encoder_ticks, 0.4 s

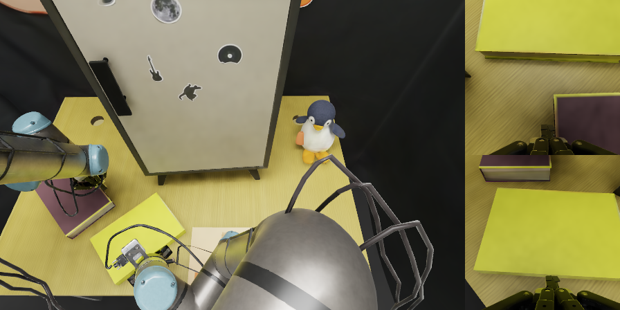R joints 147 -50 122 -190 -96 192, 239 244 75, 34 33 -88, 70 -72 0, 0. L joints 96 -60 119 -143 -102 -37, 476 446 72, -8 -22 -97, -70 71 -10, 0. Camera 79 -6 902, 53 2 -85, 1 -100 -1
3722,1482,3441,-116,954,4229,0,3137,1370,3400,418,887,1622,0

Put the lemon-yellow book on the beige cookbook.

3722,1482,3441,-116,954,4229,0,3081,1299,3597,216,818,1574,0
